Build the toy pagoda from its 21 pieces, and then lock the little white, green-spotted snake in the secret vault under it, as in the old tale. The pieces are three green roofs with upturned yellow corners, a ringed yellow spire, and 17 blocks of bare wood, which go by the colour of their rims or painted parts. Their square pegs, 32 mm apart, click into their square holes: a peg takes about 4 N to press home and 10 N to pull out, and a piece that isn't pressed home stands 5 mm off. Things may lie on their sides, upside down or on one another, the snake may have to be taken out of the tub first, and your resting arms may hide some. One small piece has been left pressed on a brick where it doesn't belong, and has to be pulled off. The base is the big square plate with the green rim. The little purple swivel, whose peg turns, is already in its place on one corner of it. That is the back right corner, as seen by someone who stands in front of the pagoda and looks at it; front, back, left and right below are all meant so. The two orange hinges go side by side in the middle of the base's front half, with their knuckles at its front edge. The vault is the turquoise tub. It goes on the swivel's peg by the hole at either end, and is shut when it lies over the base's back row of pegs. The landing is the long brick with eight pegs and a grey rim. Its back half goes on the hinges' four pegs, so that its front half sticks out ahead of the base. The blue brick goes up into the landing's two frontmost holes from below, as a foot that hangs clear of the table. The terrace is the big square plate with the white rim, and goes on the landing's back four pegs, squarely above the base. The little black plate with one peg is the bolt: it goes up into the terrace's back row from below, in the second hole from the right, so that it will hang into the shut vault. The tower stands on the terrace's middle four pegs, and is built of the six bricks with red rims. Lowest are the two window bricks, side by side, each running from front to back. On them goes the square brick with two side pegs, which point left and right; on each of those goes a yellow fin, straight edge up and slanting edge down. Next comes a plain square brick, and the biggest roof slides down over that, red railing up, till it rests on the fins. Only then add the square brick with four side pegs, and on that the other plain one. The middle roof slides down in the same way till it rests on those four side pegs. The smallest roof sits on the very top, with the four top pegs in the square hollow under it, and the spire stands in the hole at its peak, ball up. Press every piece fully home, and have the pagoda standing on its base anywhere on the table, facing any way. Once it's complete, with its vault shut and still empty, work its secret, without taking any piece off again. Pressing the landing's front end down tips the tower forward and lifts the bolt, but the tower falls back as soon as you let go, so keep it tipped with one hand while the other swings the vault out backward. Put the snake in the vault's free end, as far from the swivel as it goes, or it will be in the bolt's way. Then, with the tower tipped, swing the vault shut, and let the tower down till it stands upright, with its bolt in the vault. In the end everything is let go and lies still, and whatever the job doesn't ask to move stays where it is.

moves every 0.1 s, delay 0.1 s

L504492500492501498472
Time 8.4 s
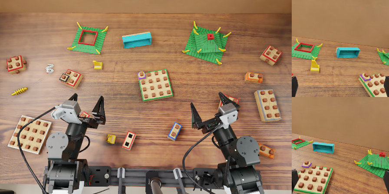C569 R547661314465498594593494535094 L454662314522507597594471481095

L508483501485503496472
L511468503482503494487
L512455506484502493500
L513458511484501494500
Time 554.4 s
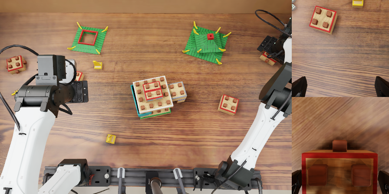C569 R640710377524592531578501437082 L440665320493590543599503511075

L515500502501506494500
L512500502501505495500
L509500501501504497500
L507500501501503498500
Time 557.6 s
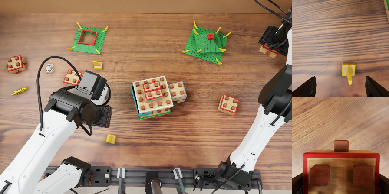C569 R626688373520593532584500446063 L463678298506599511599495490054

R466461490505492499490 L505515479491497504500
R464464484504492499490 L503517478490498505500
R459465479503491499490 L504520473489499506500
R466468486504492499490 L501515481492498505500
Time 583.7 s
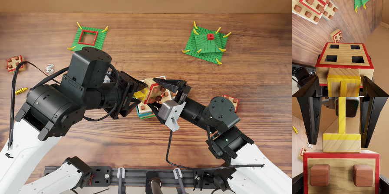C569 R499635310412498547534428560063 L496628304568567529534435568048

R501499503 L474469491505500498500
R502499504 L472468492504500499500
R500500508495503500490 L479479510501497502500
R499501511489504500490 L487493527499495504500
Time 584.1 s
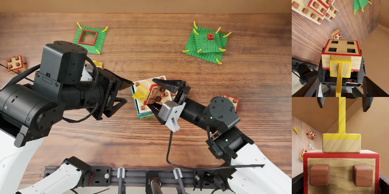C569 R499635310411498546533428560063 L487620302567567531532436569048

R497501515485505501490 L490505539496493506500
R498499514488505502490 L491510529495494506500
R498500514487506502490 L488510529496493507500
R498502515484506502490 L484506530498491507500
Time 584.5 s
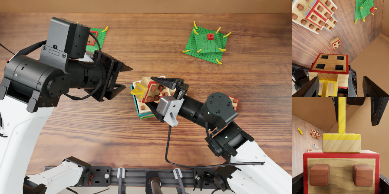C569 R497636311411503546533434568063 L487623313562573529531443576048

R498501518483507502490 L481509538497489509500
R499501516486507502490 L483511530496491508500
R500501516486508502490 L481513529496491508500
R499502517484508502490 L479512531496490508500
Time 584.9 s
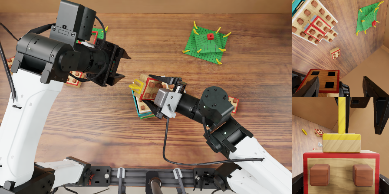C569 R496637313412508547535445576063 L485626324555578528529450581048

R498502518483509502490 L477516536495488509500
R499502516486508502490 L480514528496490508500
R500502516486508502490 L477516527496490508500
R500503516485508501490 L475515528496490508500
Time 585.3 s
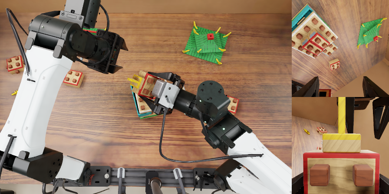C569 R495638316413514548538457582063 L483632334548584527527457586048

R500503518483509501490 L472519533494488509500
R501501516487509502490 L476517525495490508500
R501502516487509502490 L475518524495490508480
R501504516485510501490 L473518525495490508480
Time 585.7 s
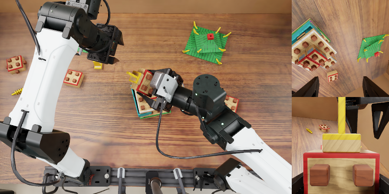C569 R495639318415520548541469586063 L479639343540588524523465591043

R500505518483510501490 L470522529494489509490
R500502516488509501490 L473520522495491508500
R500502515488510501490 L472521520495491508500
R501504515486510501490 L470520521495490508500
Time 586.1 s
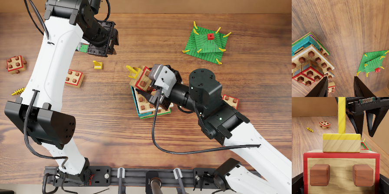C569 R494641320417525549546482587063 L474647351533592520518473594028

R500505516484511501490 L467525524494489509500
R501504515487510501490 L471522518494491508500
R501503514487510501490 L471523516494492508500
R501504514486510501490 L469523517494491508500
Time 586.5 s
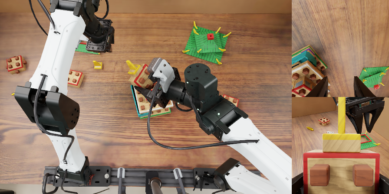C569 R494642322419531549550494586063 L469655358526595516513480597028

R501505515485511501490 L465528520493490509500
R501504514488510500490 L469524514494492508500
R501504514488510500490 L468525512494492508500
R501504514487511500490 L467524512494492509500
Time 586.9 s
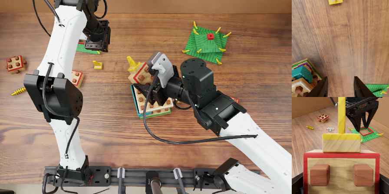C569 R493644323421537549555506583063 L463664364519597511508487599028

R501506514486512500490 L463529514493491509500
R501505513489511500490 L468525510494492508500
R502505513488511500490 L467526508494492508500
R502506513486512500490 L466526507494492509500
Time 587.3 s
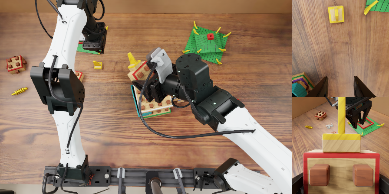C569 R493645324424543549560517578063 L457674368513599505503494600028

R502506514485513500490 L463529508493492509500
R502508515483515500490 L466535502493493508500
R502509515480517500490 L470536497494494507500
R502510515479518500490 L478524493496496506500
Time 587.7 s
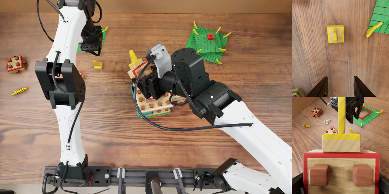C569 R493648326428551547566530569063 L450684371508600501498500600028

R503509515479520500490 L483513490496497505500
R503509515479521499490 L485503493497497504500
R504509515479521499490 L485500494498497504500
R504509514480522499490 L486499496499497504500
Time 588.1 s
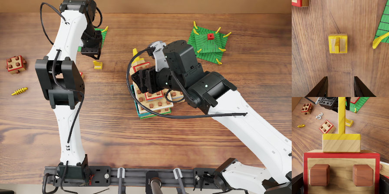C569 R494651327435562544575544549063 L449689371506600498497502600028

R505510513480522499490 L486499496499497503500
R506510513481523498490 L486499496499497503500
R506511513481523497490 L486499496499497503500
R507511512482524496490 L486499495499497503500
